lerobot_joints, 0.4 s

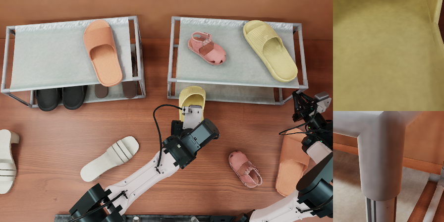R joints -42 125 66 42 -63 -15, 464 -471 126, 92 37 -13, 37 -93 -1, 12. L joints -52 109 82 -31 -22 -39, 346 -80 130, 59 -15 -79, -13 -99 10, 80. Camera 152 6 969, 28 0 -96, 1 -100 0
{"right_j1.pos": -42.3, "right_j2.pos": 125.1, "right_j3.pos": 65.7, "right_j4.pos": 42.4, "right_j5.pos": -63.5, "right_j6.pos": -15.1, "right_grip.pos": 12, "left_j1.pos": -52.0, "left_j2.pos": 108.9, "left_j3.pos": 82.2, "left_j4.pos": -31.5, "left_j5.pos": -21.9, "left_j6.pos": -39.4, "left_grip.pos": 86}

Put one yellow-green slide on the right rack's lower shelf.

{"right_j1.pos": -42.3, "right_j2.pos": 125.1, "right_j3.pos": 65.7, "right_j4.pos": 42.4, "right_j5.pos": -63.5, "right_j6.pos": -15.1, "right_grip.pos": 0, "left_j1.pos": -50.7, "left_j2.pos": 114.2, "left_j3.pos": 80.4, "left_j4.pos": -25.3, "left_j5.pos": -27.3, "left_j6.pos": -38.7, "left_grip.pos": 69}
